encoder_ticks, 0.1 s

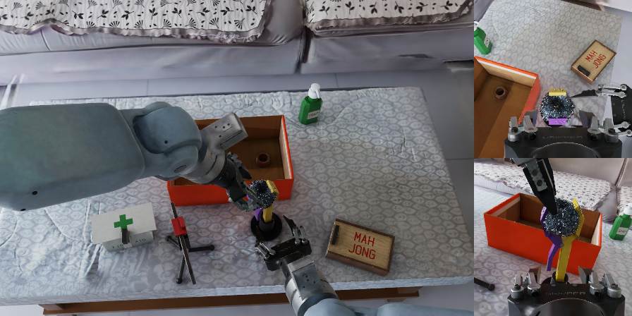R joints -12 36 -62 125 67 -9 61, 469 -92 121, 84 20 -51, 31 -94 14, 59. L joints -65 -72 107 -96 -107 25 15, 499 -57 217, 15 -46 -87, -95 -32 0, 65. Camera 116 -3 967, 52 -2 -85, -5 -100 0
1907,2462,1346,3473,2814,1950,2747,59,1306,1233,3265,953,832,2329,2213,65

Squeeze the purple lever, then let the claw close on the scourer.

1912,2428,1350,3546,2823,1934,2775,60,1254,1266,3265,931,832,2353,2242,66
